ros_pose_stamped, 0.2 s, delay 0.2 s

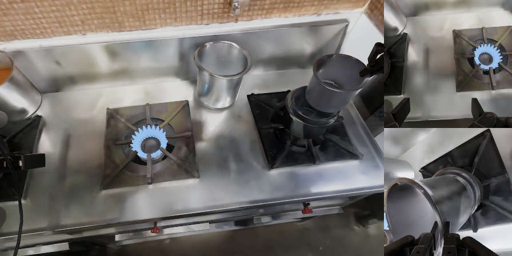R 603 -543 336, 12 36 -92, -30 -87 -38, 12. L 350 365 383, 47 2 -88, 2 -100 -2, 88. Camera 124 10 855, 52 -3 -85, -6 -100 0
right_pose: {position: {x: 0.6025, y: -0.5427, z: 0.3357}, orientation: {x: -0.967, y: 0.162, z: -0.030, w: 0.193}}
right_gripper: {position: 0.0118}
left_pose: {position: {x: 0.3497, y: 0.3651, z: 0.3832}, orientation: {x: -0.970, y: -0.008, z: -0.241, w: 0.011}}
left_gripper: {position: 0.0878}

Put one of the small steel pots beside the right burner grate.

right_pose: {position: {x: 0.5699, y: -0.4764, z: 0.3401}, orientation: {x: -0.969, y: 0.131, z: -0.014, w: 0.210}}
right_gripper: {position: 0.0002}
left_pose: {position: {x: 0.3565, y: 0.3238, z: 0.3632}, orientation: {x: -0.962, y: -0.150, z: -0.201, w: -0.108}}
